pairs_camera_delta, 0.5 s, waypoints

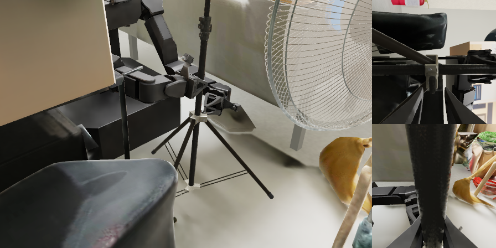R 59 -142 1241, 77 -13 62, 61 42 -67, 21. L 77 -55 1351, -48 39 -79, 6 -88 -47, 30. Camera 394, 0 -83 -56

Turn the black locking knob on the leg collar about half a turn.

R: position x=+0 y=+1 z=-1 rotation rx=+0.0 ry=+0.1 rz=+0.1 grip=-21 | L: position x=-11 y=+11 z=-14 rotation rx=-0.3 ry=+0.0 rz=+1.1 grip=+1
